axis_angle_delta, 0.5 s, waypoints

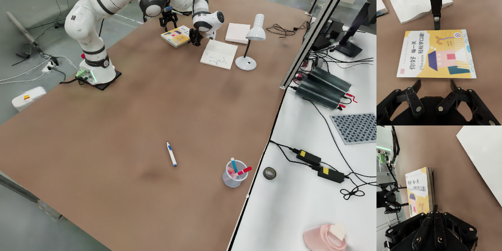R 269 70 22, -61 19 -77, 73 -25 -64, 0. L 71 142 17, 41 -14 -90, -33 -95 0, 88. Camera 861 -1163 862, -24 54 -80, 88 47 6

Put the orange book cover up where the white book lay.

right position: 0.0 0.5 -0.6; rotation: 0.75 -0.02 0.66 1.2
left position: -0.1 -0.1 -1.1; rotation: 0.40 0.80 -0.45 0.9; gripper: 8.9
